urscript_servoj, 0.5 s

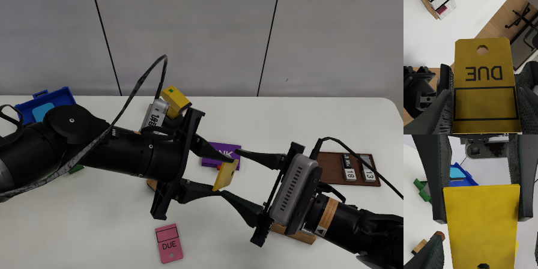R joints 34 81 -19 -30 -58 -27, 249 -38 240, 54 84 -7, 66 -37 65, 64. L joints -30 85 -58 -64 48 -38, 243 -9 255, 7 -84 -54, 67 -36 65, 45. Camera -2 20 688, 59 -1 -80, -2 -100 0
servoj([0.5859, 1.4141, -0.3397, -0.5153, -1.0101, -0.4706]) # right
rq_move(93) # right
servoj([-0.5300, 1.4868, -1.0102, -1.1156, 0.8304, -0.6598]) # left
rq_move(140) # left

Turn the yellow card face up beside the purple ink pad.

servoj([0.4690, 1.3096, -0.2664, -0.6569, -0.9895, -0.3726]) # right
rq_move(92) # right
servoj([-0.5233, 1.4871, -1.0161, -1.1249, 0.8450, -0.6435]) # left
rq_move(154) # left
